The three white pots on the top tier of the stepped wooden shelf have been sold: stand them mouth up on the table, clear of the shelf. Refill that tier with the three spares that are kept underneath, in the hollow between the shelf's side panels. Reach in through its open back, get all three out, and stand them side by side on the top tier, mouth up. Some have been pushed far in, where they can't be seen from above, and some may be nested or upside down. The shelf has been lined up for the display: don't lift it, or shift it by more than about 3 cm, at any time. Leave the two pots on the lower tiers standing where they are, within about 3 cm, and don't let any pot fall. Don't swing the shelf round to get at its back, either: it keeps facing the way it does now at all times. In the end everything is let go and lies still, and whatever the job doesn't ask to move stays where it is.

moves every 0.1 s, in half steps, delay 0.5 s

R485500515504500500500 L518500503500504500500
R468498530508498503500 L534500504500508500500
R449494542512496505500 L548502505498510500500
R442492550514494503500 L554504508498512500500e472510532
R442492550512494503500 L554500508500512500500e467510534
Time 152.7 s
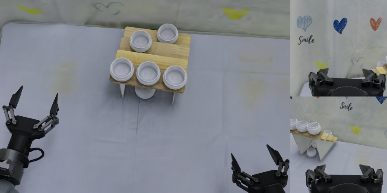C575 R557785300479557580597502524090e569720150 L430782337521523595598501478090e396766180

R444494550512496503500 L556504508500512500480
R442496550514496503500 L562504508498514500480
R444496548514496505500 L560504508498514500487
R444496548512496505481 L560500508500512500500
R444494550514496505481 L562504508498514502500
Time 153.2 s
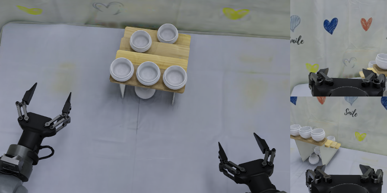C575 R547784309477549584597501526090e572729155 L441781339529523593595501470090e394768185

R446494548514494505486 L560502508498514500500e489516543
R450496547512496503500 L554500508500512500500e489514539
R455496545510498503500 L548504505500510500500
R457494537510496503500 L540504505498508500500
R468496530508498503500 L532504504498506500500
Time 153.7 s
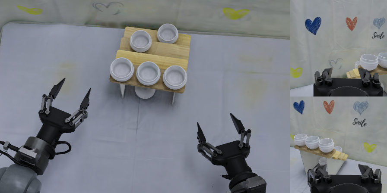C575 R535783320474540588596501528080e575741164 L455782341538525589592500460070e392772193

R480498521 L522500504500504500500
R485498517504500502500 L520502501500504500500e491502519
R485500515 L518502501500506500500e489502519
R487502513504500502500 L516502503
R487498513e478522504 L514502503
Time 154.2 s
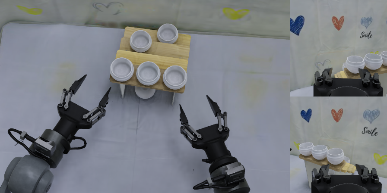C575 R524783330470531590595500532071e575752174 L467782342546525585588500452070e392775201

R489502511e474522502 L514502501500502502500
R491498511504500502500 L512502501498504502500e493502514
R491500509 L510500503
R491502507 L508500503
R494500506e480514501 L506502500
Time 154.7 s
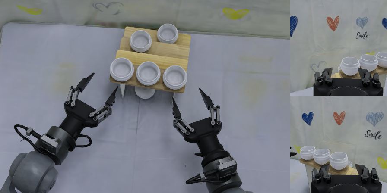C575 R520782334469528591595500532071e573757178 L471782343549525583586500449070e391776205

Re482510497 L504502500
hold
R504500502
hold
hold
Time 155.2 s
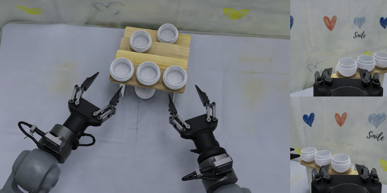C575 R517782336468526591594500533071e570760179 L473782343551526582585500448070e391777207

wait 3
R492510522500496500500 L513510519500504500500
R487520541500492500500 L526518534500508500500
R488514533502494500500 L518516527500506500500
R488508529502494500500e480526527 L516512523500506498500
R484510527500494500500e474530526 L520510524500506498500
R492506529500498502500 L516508523
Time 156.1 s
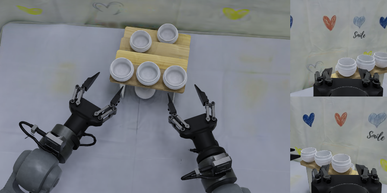C575 R517783337468526591594500533071e567762179 L474783344551526582585500447070e391777208

R490502523500496500500 L515506517500504500500e492502529
R491502513 L509504509e486498523
R494500506e472514502 L502502506
R494502500500498500474e472512496 L502502500500500500474
R500498502502502502474 L500500500500500500474
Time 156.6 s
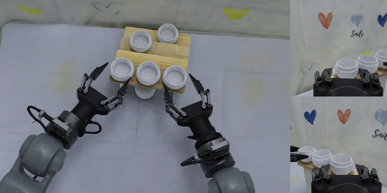C575 R514786345464526589593500538071e565768187 L479786351555526579582500443070e393780217

R500500500500500502482 L500500500500500500483
R500500500500500502485 L500500500500500500484
R500500500500500500485 L500500500500500500484
R500500500500500500485 L500500500500500500484
R500484500 L500484500
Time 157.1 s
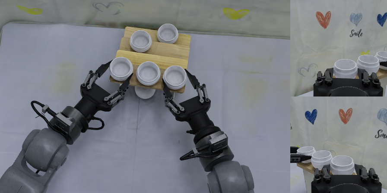C575 R513787348462526589592500539062e562771190 L481787353556526579581500442061e392780220

R500468500 L500468500
R498470502 L500470500
R498482502 L498484502
R500496500 L498496502
R500496500 L498496502
R500496500 L498496502
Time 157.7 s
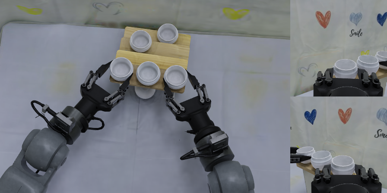C575 R513786347462527589592501539060e562772190 L481786352556527578581500442061e392780221

R500496500 L498496502
hold
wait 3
R515498485500498500490 L478500504500494500490
R532500470500494500490 L455500509500488500490
R551510460500492498490 L439506510500484500490
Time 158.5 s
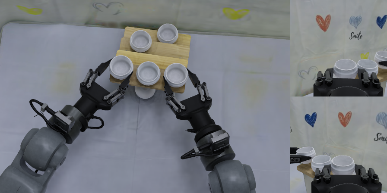C575 R513783348462526589592501539060e562771189 L481783353556526579581500442061e392780221

R561518458498492498490 L435510511500480500490
R563526458496494496490 L437512509500482500490
R562540472498496496490 L445522508500484500490e492492477
R557556484498494498490 L445536510498484500490
R555562490496496500490 L449546506498486500490
R550564502496498500490 L462558505498488500490
R539570511498496500490 L474570502498492502490
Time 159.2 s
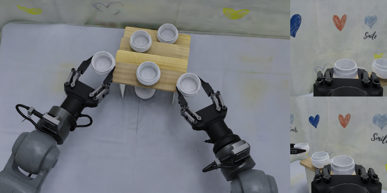C575 R522782340456524586589501545060e568764183 L468784356545526585588500453061e392779216

R535568517 L478572500498494502490
R533570518498498500490 L482576499
R531570520498496500490 L486580499498496500490
R531568520 L488580497
R531566520498498498490 L490580495496496502490
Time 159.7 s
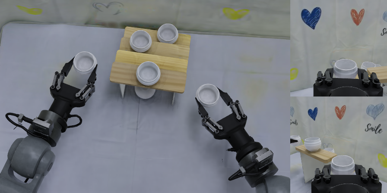C575 R534794337452525584587500549060e573760182 L456792358535525591593500464061e392778211

R529568520 L488580497
R531568520498496500490 L492576497498498500490e499502510
R525564518 L492568499e497502514
R523554516 L496560498498498502490
R513544511 L496550498
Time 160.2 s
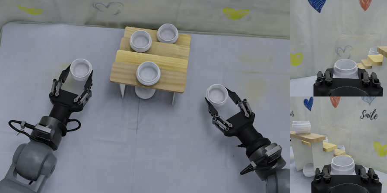C575 R542810342450525583585500552060e574764190 L451809359531525592595500469061e394779210

R507538509 L500540498
R504530504 L498528498
R500526502500498500490 L502522498e489498509
R498524500e481516511 L504522496e489498511
R498522500e479516509 L502520496
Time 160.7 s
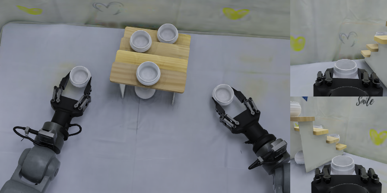C575 R549825346448526582584500554060e574768200 L449825359528525593596500471061e394779212

R500516502 L502520496
R500516502 L500518498
R498518500 L502518498
R496514500 L504514498
R494512500 L504508498
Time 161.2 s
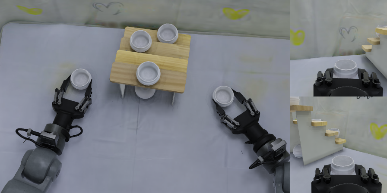C575 R550830347447526581583499555060e573771203 L449830360528525593596500471061e394780214

R496510500 L504506496e489498507
R496508498498500502517 L504506496500500500516e489498507
R494506498498500502517e488508499 L502506498500500500516
R494504498498500500514e488508499 L502504498500502500512
R498502502500500500505 L502504498
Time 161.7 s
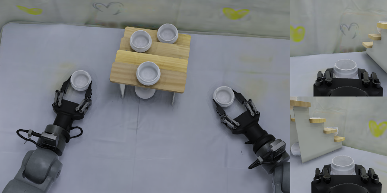C575 R550833347448525581584499554060e571772205 L448833360528526593596500472061e395780214

L502504496
R498504500 L502502498
R496504498 L500502498
R498502498
hold
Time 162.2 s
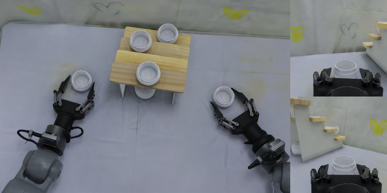C575 R550833347447526581584500555075e570773205 L448833360528525593596500472075e393780215

hold
hold
hold
R504478494 L495490488
R509454487 L490480475
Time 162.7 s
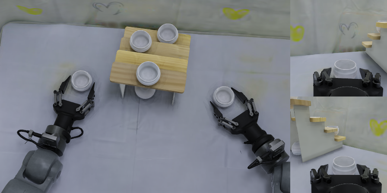C575 R550833347447526581584500555076e570773204 L449834359528525593596500471075e393779215

R505432484 L498476470
R501428484 L506476472
R497426484 L510478471
R483430489 L520484471502502500494
R468434494 L534488470502502500494
R456434495502500500500 L540490471502502498500
R474458496 L527492482
R472458498 L529496488
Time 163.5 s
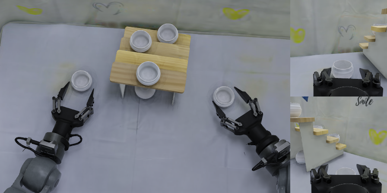C575 R550821344447526581584501555076e572769198 L449830353528526592596500471075e391777210

R466450498 L541496487502502500500
R454432499 L555498482502504498500
R472458498 L531500490
R470458498 L531502488502500498500
R462452497500502500500 L539502487
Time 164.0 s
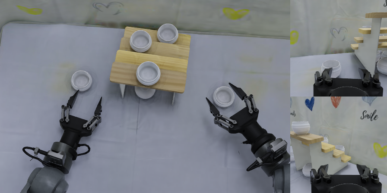C575 R543807343448526581584500554076e573766192 L456828347530524592595500469070e392777206

R450436496 L553506482502502498500e507506509
R468460496 L529504488e493502514
R460470497 L531506494
R446472496500502500500 L540506497
R428460495 L557508492
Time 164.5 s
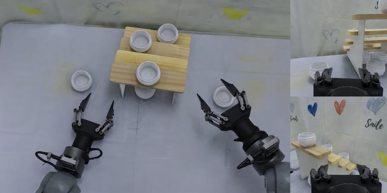C575 R535796343448526581584500554076e572765189 L466827344531522592595500468070e396778205

R452474495 L532506496
R450486496500500502494 L526506500e500506524
R444494498500502500494 L528508502e500508530
R434488497 L536508499
R448490498 L528508498500498500500
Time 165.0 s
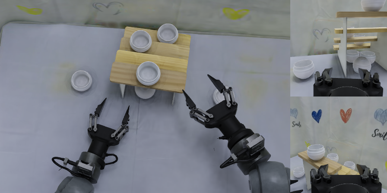C575 R524786342449526582585500552076e569766187 L476829341532521592594500467070e399780207

R466492498 L516504501
R472494498 L514502501e492504525
R474496500 L512502503e488504529
R474496498 L516502503
R478496498e474512498 L512504503
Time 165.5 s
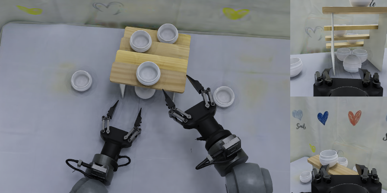C575 R512784341450527583586500552071e565769187 L484831340532521592594500467070e402781211

R482496499e470512498 L508502503
R482492501 L508500503502498500500e494502522
R484494501 L508500503e492502525
R482496501 L510500501
R488496501 L506500502
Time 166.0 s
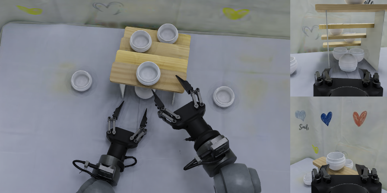C575 R506784341450526582585499552071e562770188 L488833340532521592595500468070e402782215

R492496499e482506497
R496496500e484504497 L502498502e495500512
R500494502 Le495500510
R500496500
hold
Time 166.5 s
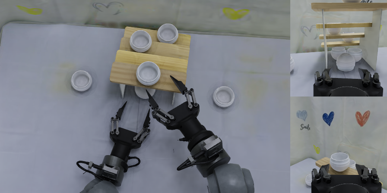C575 R503784341450526582585500552071e558772188 L490833339531521593595500468070e402782218

hold
hold
hold
hold
hold
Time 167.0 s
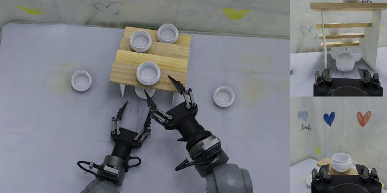C575 R502783341450526582585500552071e556773188 L490833340531521593595500468070e402783219

hold
R491506513 L505504518500498500500
R482512527500496500500 L511506535
R476516532498494502500 L518506549
R480516529498494500500 L516508551
R482510521 L511506541e508504549
R485512519500496500500e482516525 L508506533e501500546
R482512521500494500500e478516524 L510502527
R486508521 L508502523
R493504514 L509500513
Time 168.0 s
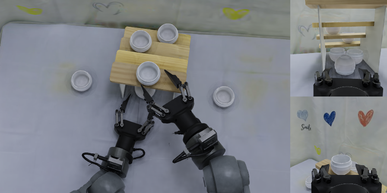C575 R499785346448526581584500554071e556775193 L493834347530520593595500469070e406784224

R494506506 L506502506e492498525
R494506502498498500474 L502502502498498500474e490498521
R496506500498498500474 L502498500500500500474
R498506500500498500482 L504500498500500500483
R498506500500500500484 L502500498500500500485
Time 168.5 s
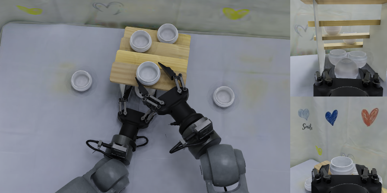C575 R496786350445525580582500557071e553778199 L495835354530520593595500469070e408784232

R498506500498500500484 L502498498500500500485
R498506498498500500484 L502498500500500500485
R498498498 L502496500
R498492498 L502494498
R498488498 L500492500
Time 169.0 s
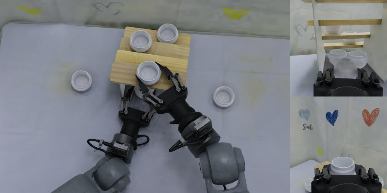C575 R495786351445525579582500557061e553779200 L495835355529521593595500470060e407784235

R500484500 L500492500e485496515
R500478502 L498494498e483496517
R500478502e490504503 L502490502
R502484502e490504501 L502492502
R502488504 L500496502
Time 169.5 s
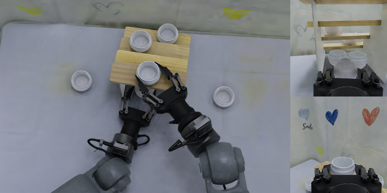C575 R495786351445527579582501557061e553779200 L495834355529521593595500470060e406784236

R502490502
R502492502
R502492502
R502492502
R500494502
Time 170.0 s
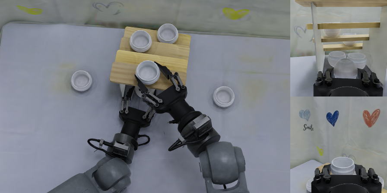C575 R495784350444527579582501558061e552779201 L495834355529521593595500470060e405784237

R500496500
hold
hold
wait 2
R525502492 L503494480502504498490
R549504486 L509490459502510498490
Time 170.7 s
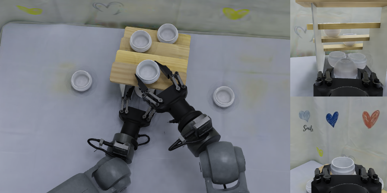C575 R495783351445526579582500557061e552779200 L495833355529521593595500470060e405783237

R568512479 L514492449502510500490
R572514477 L516490451502510498490
R576516475 L515488453502510498490
R551514484 L506494470502506500490
R551516484 L512488471502506498490
R560512478 L515482463504508500490e478494496
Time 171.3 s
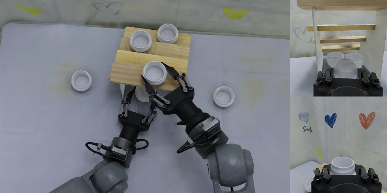C575 R500782349444525579582501558061e554778198 L496832350533520592594500467060e402783236

R578518478 L517480453506510500490e474492494
R551516486 L512486469504508500490
R549520486 L514478473506508500490
R558522478 L520464469512510503490
R574532475 L525458464514510501490
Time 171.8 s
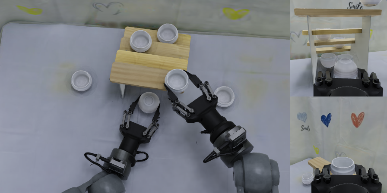C575 R515783344444524579582500558061e559773192 L499829341539517591592501461060e397782232

R549524484 L514474477508506501490
R543534485 L515466485510506503490
R546542479 L521448489518506505490
R560558476 L527436488520508503490
R539540485 L517462493512506503490
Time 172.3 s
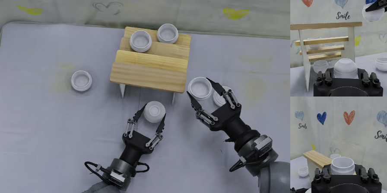C575 R529786339444525579582500558061e563769187 L503822333546511588588506453060e393781232

R529546488 L514460497512504503490
R525558484500502500490 L520444495520504505490
R532576480 L526432496522504504490e508502501
R515554485e504496498 L518460497512504501490e508502497
R511554489e506498502 L516460497512502501490
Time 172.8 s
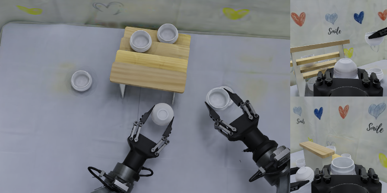C575 R540795335444525579582500557061e565767184 L508811330551501586585514449060e391780232

R511564487 L518446495520502503490
R517580483 L526432496522504504490
R511552491 L518458497512502503490
R509552493 L514464497510502501490
R509562491 L516460495514502501490
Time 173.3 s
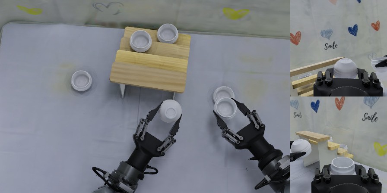C575 R546806332446525580583499556061e565767184 L512799329554491584583525450060e392780234

R511574489 L516458499514502501490
R505564492 L510478499533492539490
R500558498 L504492498555480576490
R498538500 L502498498560476585490
R498518500 L502498498562478583490e502498524
